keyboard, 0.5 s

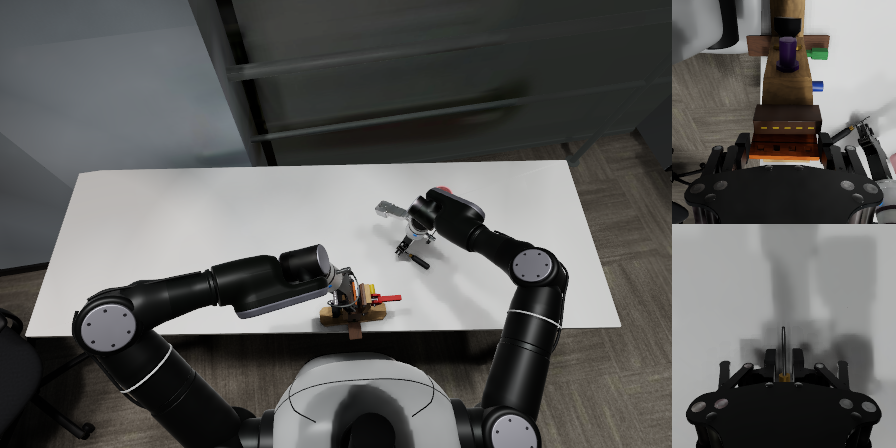R 195 1123 452, -8 100 5, 67 1 74, 13. L 17 902 240, 34 94 2, -10 2 99, 55. Camera 1159, -2 90 43, 100 2 0

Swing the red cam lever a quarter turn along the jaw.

R> a11 r93 s36 q11 j12 x13 L> x40
